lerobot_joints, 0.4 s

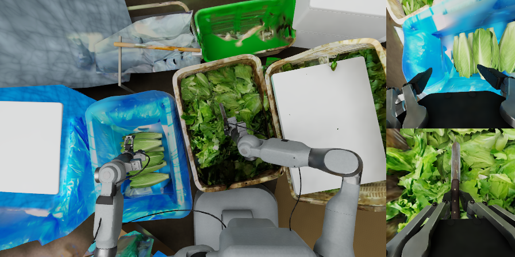R joints -157 -78 87 88 141 -4 40, 499 90 350, 34 23 -91, 30 -95 -12, 21. L joints 131 -10 -94 -102 2 5 66, 388 538 521, 32 2 -95, -95 -5 -32, 99. Camera 440 194 1684, 2 6 -100, 0 -100 -6
{"right_j1.pos": -157.2, "right_j2.pos": -78.2, "right_j3.pos": 86.5, "right_j4.pos": 87.7, "right_j5.pos": 140.7, "right_j6.pos": -3.8, "right_j7.pos": 40.0, "right_grip.pos": 21, "left_j1.pos": 130.9, "left_j2.pos": -10.4, "left_j3.pos": -93.9, "left_j4.pos": -102.2, "left_j5.pos": 2.5, "left_j6.pos": 4.8, "left_j7.pos": 65.9, "left_grip.pos": 99}

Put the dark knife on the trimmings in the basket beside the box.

{"right_j1.pos": -157.3, "right_j2.pos": -78.5, "right_j3.pos": 86.0, "right_j4.pos": 86.9, "right_j5.pos": 140.7, "right_j6.pos": -4.0, "right_j7.pos": 39.5, "right_grip.pos": 0, "left_j1.pos": 130.9, "left_j2.pos": -10.4, "left_j3.pos": -93.9, "left_j4.pos": -102.2, "left_j5.pos": 2.5, "left_j6.pos": 4.8, "left_j7.pos": 65.9, "left_grip.pos": 100}
